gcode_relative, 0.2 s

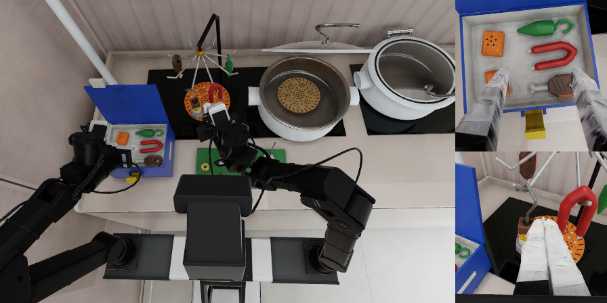R 361 43 286, 89 45 -10, 45 -89 0, 3. L 273 284 212, 73 -4 -68, -7 -100 -1, 57. Camera 9 -31 844, 37 2 -93, 3 -100 -1

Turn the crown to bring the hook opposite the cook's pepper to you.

T1 G91 G1 X2.4 Y-0.5 Z-2.9 A0.1 B0.0 C0.1 S0.0
T2 G91 G1 X10.7 Y-2.0 Z-7.2 A0.9 B1.0 C-7.7 S40.1
